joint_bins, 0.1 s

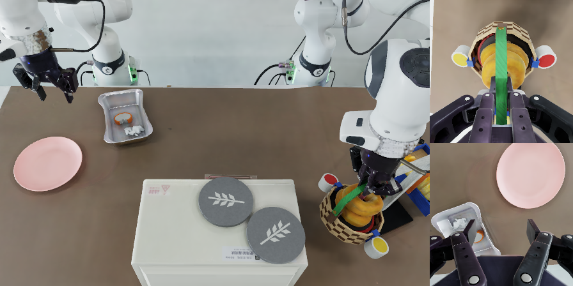R joints 11 -22 -11 -129 -6 108 9, 444 -417 250, 1 -1 -100, -9 -100 1, 66. L joints -4 26 -14 -71 13 99 53, 700 325 234, 4 12 -99, -92 -38 -8, 15. Camera 1059 -40 887, -59 4 -80, 2 100 3

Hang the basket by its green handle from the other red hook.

128 128 128 128 128 128 128 193 128 128 128 127 128 128 128 0
